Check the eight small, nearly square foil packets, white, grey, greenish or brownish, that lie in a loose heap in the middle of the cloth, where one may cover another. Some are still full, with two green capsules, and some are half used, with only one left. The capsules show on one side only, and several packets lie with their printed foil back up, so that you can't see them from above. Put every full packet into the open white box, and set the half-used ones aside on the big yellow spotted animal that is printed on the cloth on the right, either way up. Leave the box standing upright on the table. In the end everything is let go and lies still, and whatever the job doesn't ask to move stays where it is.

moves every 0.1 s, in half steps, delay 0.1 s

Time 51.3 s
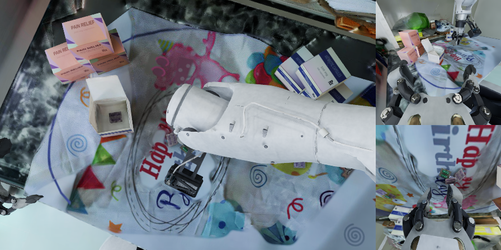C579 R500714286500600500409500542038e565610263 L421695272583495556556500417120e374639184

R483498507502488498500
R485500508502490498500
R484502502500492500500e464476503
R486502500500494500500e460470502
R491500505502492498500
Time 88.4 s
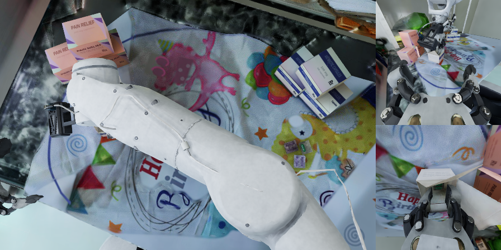C579 R455715303493599509486490599033e521626253 L421695272583495556556500417120e374639184

R500504498
R500464498
R500424498e541478528
R499396504e547468531
R494392503
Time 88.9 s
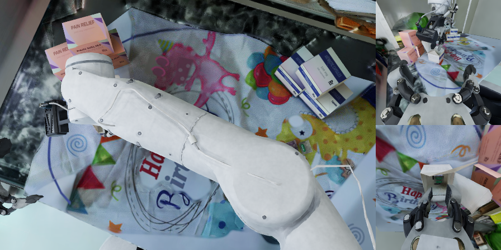C579 R455709303495599509486491599033e523624255 L421695272583495556556500417120e374639184

R494392503
R499398504
R499440504
R499478504
hold
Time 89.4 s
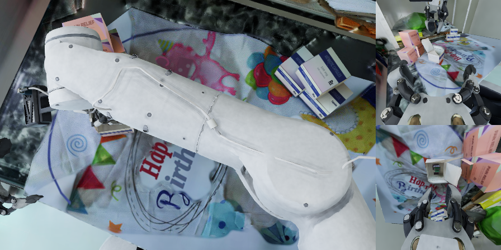C579 R454686303493599509486490599033e529615260 L421695272583495556556500417120e374639184

hold
hold
hold
hold
hold
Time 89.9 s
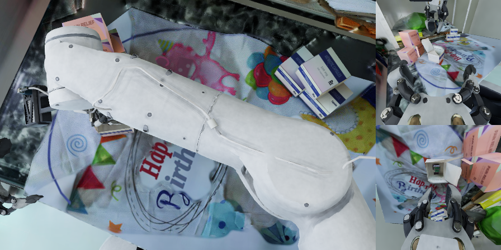C579 R454685303493599509486490599033e529615260 L421695272583495556556500417120e374639184

hold
hold
hold
hold
hold
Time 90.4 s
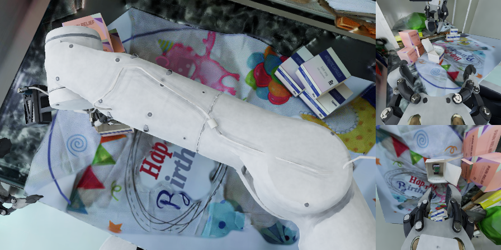C579 R455685303493599509486490599033e529615260 L421695272583495556556500417120e374639184

hold
hold
hold
hold
hold
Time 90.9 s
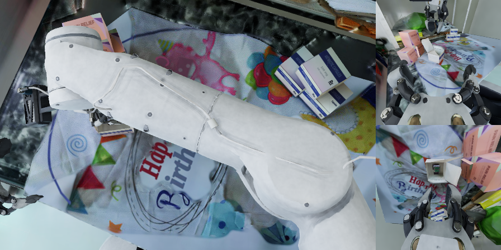C579 R455685303493599509486490599033e529615260 L421695272583495556556500417120e374639184

done
